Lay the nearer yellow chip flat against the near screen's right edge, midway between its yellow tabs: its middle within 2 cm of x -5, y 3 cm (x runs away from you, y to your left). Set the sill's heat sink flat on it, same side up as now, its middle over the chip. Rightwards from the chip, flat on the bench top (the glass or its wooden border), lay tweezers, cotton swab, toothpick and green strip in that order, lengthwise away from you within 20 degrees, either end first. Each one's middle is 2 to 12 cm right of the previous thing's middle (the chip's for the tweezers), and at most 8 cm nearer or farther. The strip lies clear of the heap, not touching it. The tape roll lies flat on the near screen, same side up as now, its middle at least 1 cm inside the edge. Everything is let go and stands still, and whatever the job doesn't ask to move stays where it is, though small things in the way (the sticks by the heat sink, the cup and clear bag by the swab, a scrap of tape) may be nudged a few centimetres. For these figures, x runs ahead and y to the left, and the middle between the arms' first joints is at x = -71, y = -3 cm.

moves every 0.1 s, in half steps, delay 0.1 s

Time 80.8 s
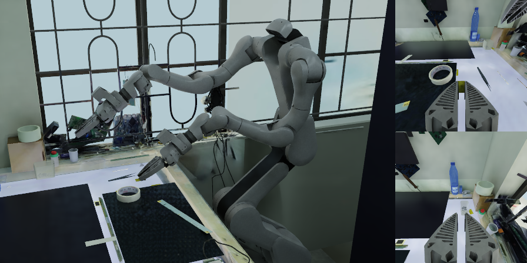C521 R369664670424560473467500594021e506624728 L437700642422557474468500595019e584662655

L491516488e495498477
L491518490502498501500e496498475
L494514487
L494512494
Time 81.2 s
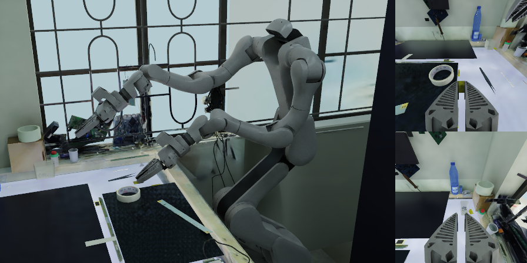C521 R369664670424560473467500594021e506624728 L436702639423557473467500594019e583662653

L495508496
L498510499
L497512501
L499516504
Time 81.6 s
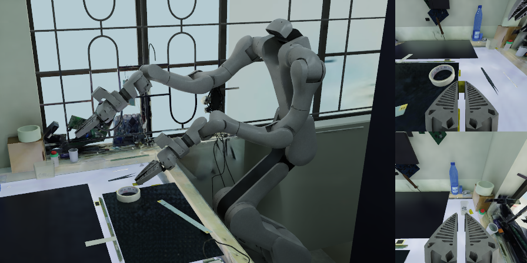C521 R369664670424560473467500594021e506624728 L435704638423557472466500594019e583662652

L501514504
L501510504e501500485
L501508504e501500485
L501502496
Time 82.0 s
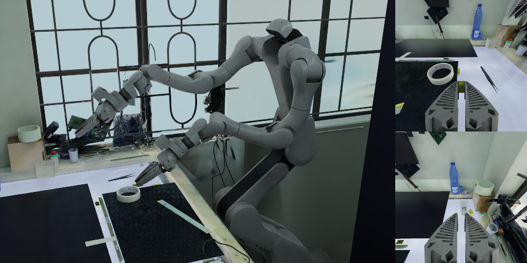C521 R369664670424560473467500594021e506624728 L435705639423557473467500594019e583662651

hold
hold
hold
hold
hold
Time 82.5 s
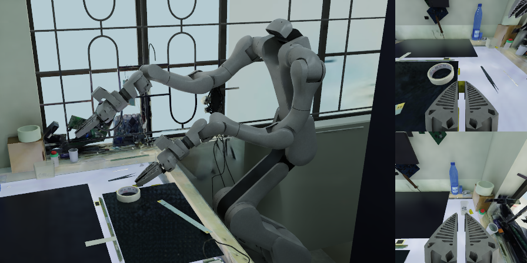C521 R369664670424560473467500594021e506624728 L435705639423557473467500594019e583662650

hold
L500502500
L499504502
L499504502500500500516
L501504503500500500516
L501502503500500500512
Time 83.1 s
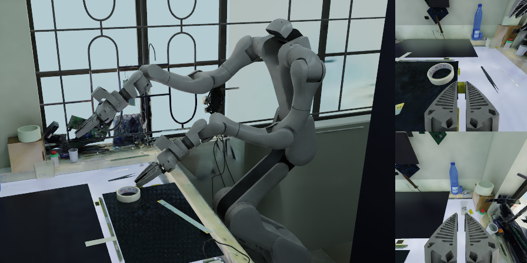C521 R369664670424560473467500594021e506624728 L435706639422557473467499594027e583662650

L502504501
hold
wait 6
L504476508
L506452513
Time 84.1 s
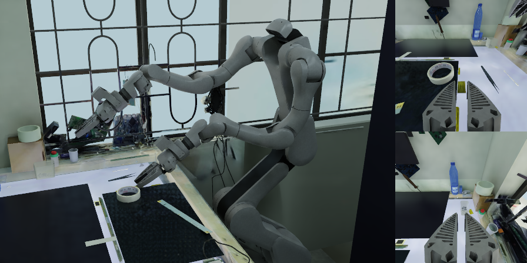C521 R369664670424560473467500594021e506624728 L435705639423557473467500594033e584662650

L518460538500510500500
L528478559499522502500
L531494556500524500500
L533500550500522500500
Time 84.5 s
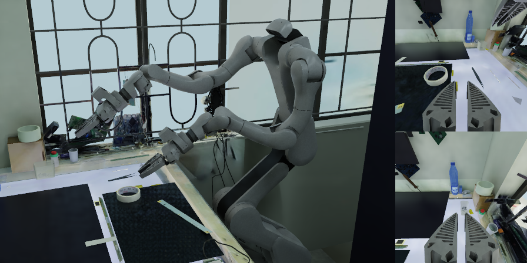C521 R369664670424560473467500594021e506624728 L438699648420556481476499597033e587662649

L534498559501522503500
L538500565499522502500
L538500565499524502500
L537498564499524502500
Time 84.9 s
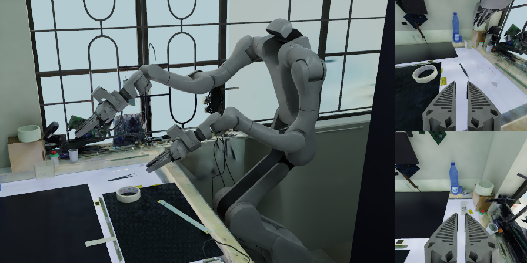C521 R369664670424560473467500594021e506624728 L445698660417555494492499600033e594663644

L536498560499522502500
L537496564501524503500
L537496564501524503500
L535496563499522502500
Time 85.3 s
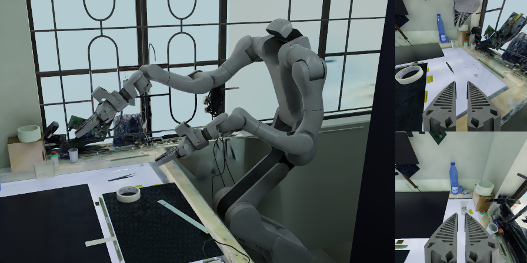C521 R369664670424560473467500594021e506624728 L452698674416554508509499600033e600662639

L534496565499522502500
L534494565501524503500
L535494563501524503500
L535494563499524502500
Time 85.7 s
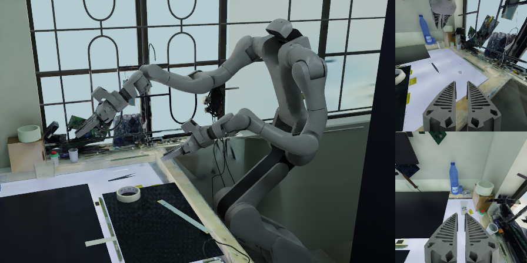C521 R369664670424560473467500594021e506624728 L459697687418553522525499597033e603661633

L535494563499524502500
L531492562499524502500
L531492562501522504500
L533492561501522504500
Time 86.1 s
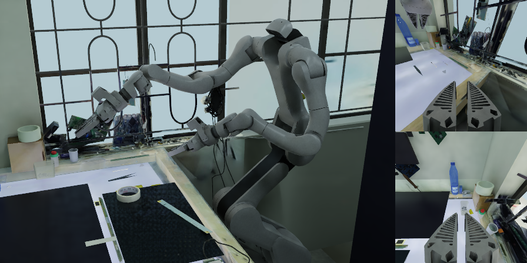C521 R369664670424560473467500594021e506624728 L467697701423552536542499591033e604659628

L536494560499524504500
L535494557499524504507
L531494556501524504507
L531494556501524504505
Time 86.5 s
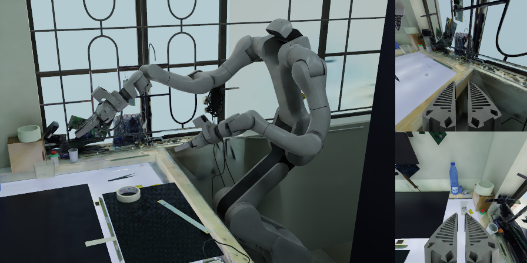C521 R369664670424560473467500594021e506624728 L475697715429550550557499582037e603657624

L534498553499524504500
L536500553501524504500
L533502550501524503500
L536504549501524503500
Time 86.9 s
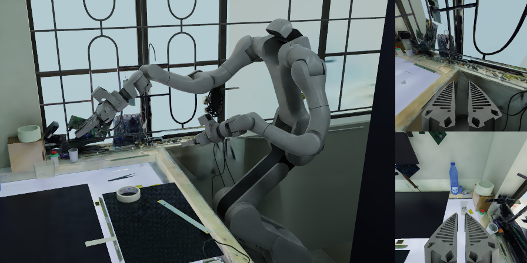C521 R369664670424560473467500594021e506624728 L484697728439548562571499571039e600655620

L535502551501524504500
L536502549501524504500
L536502549501524504500
L536504549501524504500
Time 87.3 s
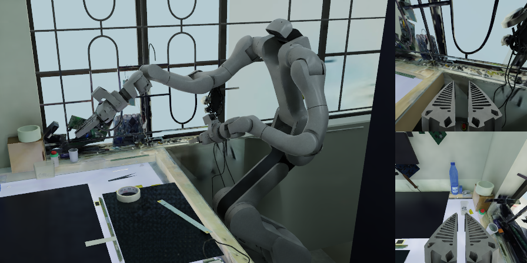C521 R369664670424560473467500594021e506624728 L493698739450546573582499557039e596653618

L533504546501522503500
L515500524501514503500
L510498520501510504500
L515498524499512504500e490504509
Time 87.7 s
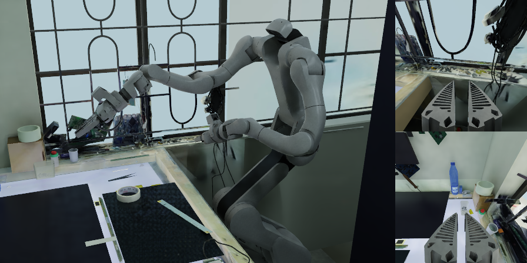C521 R369664670424560473467500594021e506624728 L500699747460545580589499545039e592653618

L517498525499512502500
L510498520502508501500
L507498517502506501500
L506498513501506503500
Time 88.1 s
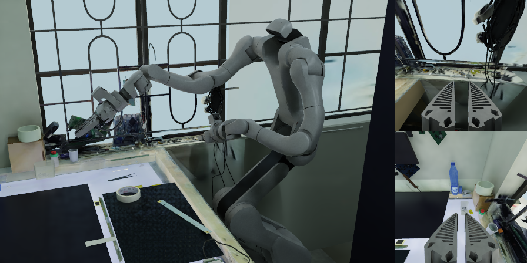C521 R369664670424560473467500594021e506624728 L503700752466545583592499539039e591653619

L505498510
L502498507499504502500
L501498509
L501498509499504502500
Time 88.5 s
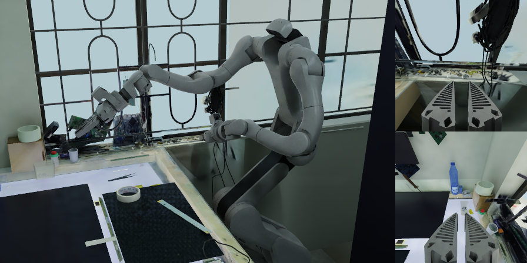C521 R369664670424560473467500594021e506624728 L505700754468544584593499536039e590654620

L504498508499506502500
L499496504
L495496502
L496498501
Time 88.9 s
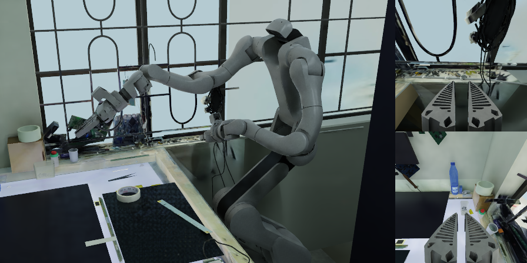C521 R369664670424560473467500594021e506624728 L506700756470544585594500533039e589653620

L496498501
L496498501
L496496501
L498498499
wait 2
L496502516500514500500
L496506530500528500500
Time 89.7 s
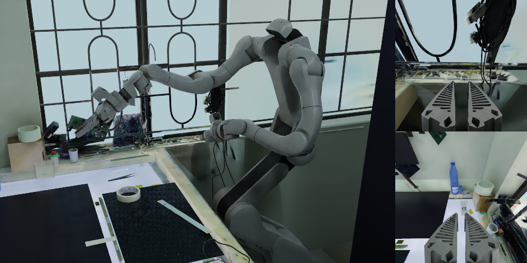C521 R369664670424560473467500594021e506624728 L506700756472544585595500531039e586653620

L485504535499532502500
L483502536501534503500
L482500538502534501500
L482500538502532501500
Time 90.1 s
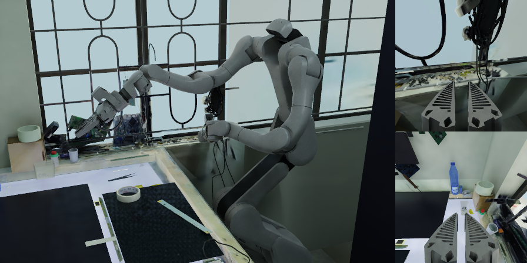C521 R369664670424560473467500594021e506624728 L506703763493544589600500508039e570650626

L483498541502534501500
L485498541502534501500
L484492526501518503500
L487492523501516503500
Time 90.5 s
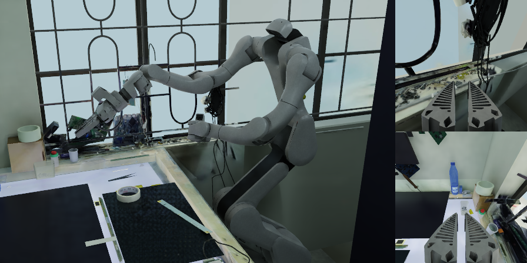C521 R369664670424560473467500594021e506624728 L504704770513544589599500485039e552643637

L496502524500522500500
L492498527502520501500
L493492521502512501500
L495496513e477476522
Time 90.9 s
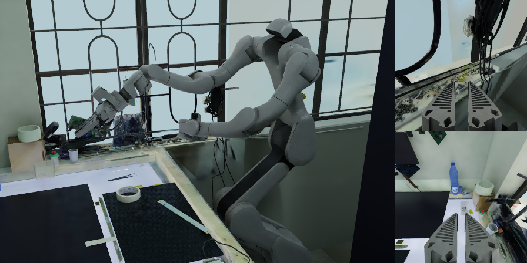C521 R369664670424560473467500594021e506624728 L503705774524545586596500473039e543636647

L499502508
L492506504
L496506505
L497504503
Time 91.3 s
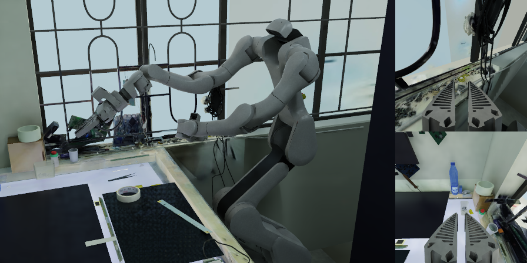C521 R369664670424560473467500594021e506624728 L504706775526545586596500471039e541634651

L496506499
L496506499e489488500
L499506497e489486500
L490506492
